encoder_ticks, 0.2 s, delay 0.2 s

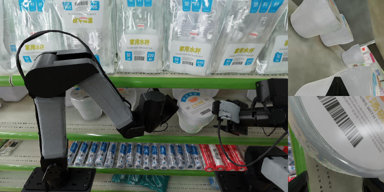R joints 2 20 24 -48 -26 -76, 171 -229 123, 63 47 -62, 76 -19 62, 62. L joints -69 104 38 57 -33 -68, 245 -81 138, 80 -59 -13, -17 -43 88, 0. Camera -251 32 512, 82 2 -57, 2 -100 0
2069,2277,2316,1507,1747,1181,62,1259,3227,2483,2694,1676,1275,0

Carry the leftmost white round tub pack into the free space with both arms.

1871,2344,2311,1484,1526,1020,62,1241,3347,2624,2769,1729,1311,0
